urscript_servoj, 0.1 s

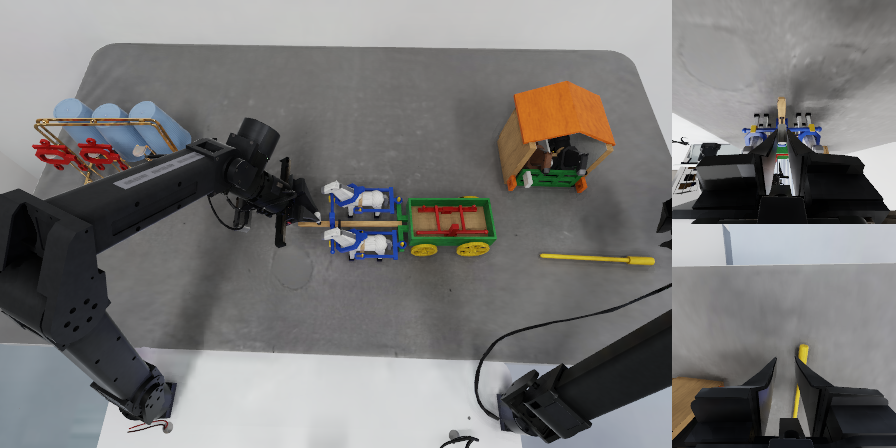R joints -44 115 90 -54 -1 45, 299 -598 63, 11 -11 -99, -99 -2 -11, 23. L joints -24 106 71 -36 33 -121, 323 48 77, 2 -61 -79, 100 3 0, 11. Camera 3 -16 717, 43 3 -90, 3 -100 -2
servoj([-0.7698, 2.0061, 1.5754, -0.9505, -0.0212, 0.7805]) # right
rq_move(190) # right
servoj([-0.4155, 1.8430, 1.2423, -0.6243, 0.5752, -2.1147]) # left
rq_move(224) # left

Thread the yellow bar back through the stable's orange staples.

servoj([-0.7845, 2.0448, 1.5968, -1.0769, -0.0082, 0.8172]) # right
rq_move(255) # left
